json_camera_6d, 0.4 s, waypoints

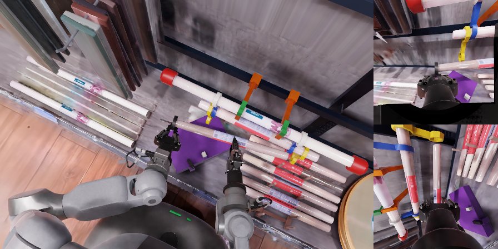R 161 61 1084, 7 -77 63, -11 62 78, 30. L -46 -1 1151, 20 -63 75, 95 31 1, 12. Camera 1291, 0 -29 -96
{"right": {"position": [0.161, 0.061, 1.084], "rotation": [0.992, 0.121, 0.043, -0.109, 0.621, 0.776], "gripper": 0.030}, "left": {"position": [-0.046, -0.001, 1.151], "rotation": [0.234, -0.712, -0.662, 0.952, 0.307, 0.006], "gripper": 0.012}}

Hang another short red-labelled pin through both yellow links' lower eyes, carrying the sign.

{"right": {"position": [0.161, 0.061, 1.084], "rotation": [0.992, 0.122, 0.042, -0.109, 0.620, 0.777], "gripper": 0.018}, "left": {"position": [-0.037, 0.002, 1.148], "rotation": [0.169, -0.733, -0.659, 0.952, 0.294, -0.083], "gripper": 0.000}}
